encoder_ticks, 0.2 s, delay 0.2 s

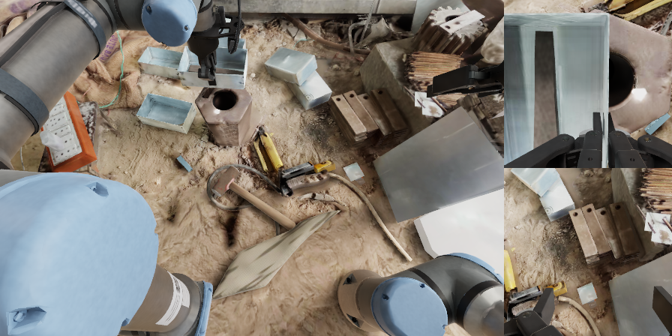R joints -72 -53 -113 -76 82 15, 372 -358 419, 48 2 -88, 1 -100 -1, 87. L joints -94 -102 -88 -80 90 88, 563 128 252, 0 0 -100, -100 6 0, 4. Camera 71 -2 761, 40 2 -92, 1 -100 -2
1233,1445,764,1183,2985,2223,87,973,884,1051,1136,3070,3052,4

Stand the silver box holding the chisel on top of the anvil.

1233,1445,764,1183,2985,2223,87,939,963,954,1155,3070,3017,0
